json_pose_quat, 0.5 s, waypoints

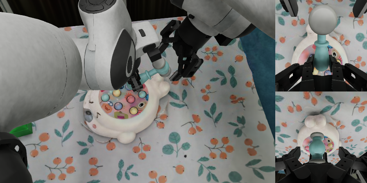R 511 -148 160, -12 49 -86, -97 -23 0, 85. L 495 -61 120, 3 -19 -98, -97 -24 2, 30. Camera 93 -14 834, 46 -6 -89, -14 -99 0
{"right": {"position": [0.511, -0.148, 0.160], "rotation": [0.162, -0.758, 0.598, 0.204], "gripper": 0.085}, "left": {"position": [0.495, -0.061, 0.120], "rotation": [0.067, 0.783, -0.614, 0.071], "gripper": 0.030}}

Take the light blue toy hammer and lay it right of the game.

{"right": {"position": [0.514, -0.147, 0.157], "rotation": [0.161, -0.761, 0.593, 0.209]}, "left": {"position": [0.495, -0.068, 0.125], "rotation": [0.072, 0.781, -0.616, 0.071], "gripper": 0.000}}
